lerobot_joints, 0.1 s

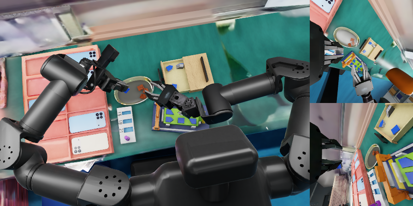R joints -76 -34 108 -124 103 -9 47, 376 92 229, 61 64 -46, -76 65 -10, 37. L joints -64 65 -62 -111 63 67 -41, 398 203 243, -4 -58 -82, -80 -47 37, 18. Camera 65 122 1175, 25 -4 -97, -14 -99 0
{"right_j1.pos": -75.6, "right_j2.pos": -34.4, "right_j3.pos": 107.8, "right_j4.pos": -124.2, "right_j5.pos": 103.2, "right_j6.pos": -9.4, "right_j7.pos": 46.7, "right_grip.pos": 35, "left_j1.pos": -63.7, "left_j2.pos": 65.3, "left_j3.pos": -62.3, "left_j4.pos": -110.5, "left_j5.pos": 63.0, "left_j6.pos": 66.8, "left_j7.pos": -41.1, "left_grip.pos": 16}

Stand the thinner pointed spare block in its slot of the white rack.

{"right_j1.pos": -75.4, "right_j2.pos": -36.5, "right_j3.pos": 104.2, "right_j4.pos": -120.7, "right_j5.pos": 86.3, "right_j6.pos": -11.1, "right_j7.pos": 44.1, "right_grip.pos": 35, "left_j1.pos": -60.7, "left_j2.pos": 69.5, "left_j3.pos": -70.0, "left_j4.pos": -122.9, "left_j5.pos": 47.7, "left_j6.pos": 60.7, "left_j7.pos": -40.9, "left_grip.pos": 3}
